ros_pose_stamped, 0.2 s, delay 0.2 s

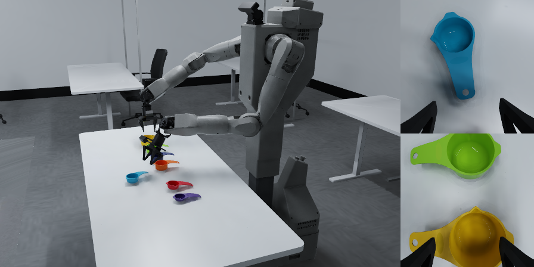R 642 -303 102, 2 49 -87, 100 -3 0, 66. L 726 109 82, 55 21 -80, 35 -94 -1, 65. Base. Camera 1014 1865 873, -29 -89 -34, -95 31 0
right_pose: {position: {x: 0.6418, y: -0.3028, z: 0.1021}, orientation: {x: -0.693, y: -0.675, z: -0.182, w: 0.174}}
right_gripper: {position: 0.0657}
left_pose: {position: {x: 0.7255, y: 0.1092, z: 0.0818}, orientation: {x: -0.935, y: -0.168, z: -0.307, w: 0.059}}
left_gripper: {position: 0.0651}
base: {forward: 0.0000, left: 0.0000, turn_left: 0.000}

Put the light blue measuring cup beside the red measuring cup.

right_pose: {position: {x: 0.6317, y: -0.2994, z: 0.1030}, orientation: {x: -0.691, y: -0.677, z: -0.183, w: 0.175}}
right_gripper: {position: 0.0663}
left_pose: {position: {x: 0.7372, y: 0.1207, z: 0.0727}, orientation: {x: -0.918, y: -0.210, z: -0.328, w: 0.078}}
left_gripper: {position: 0.0661}
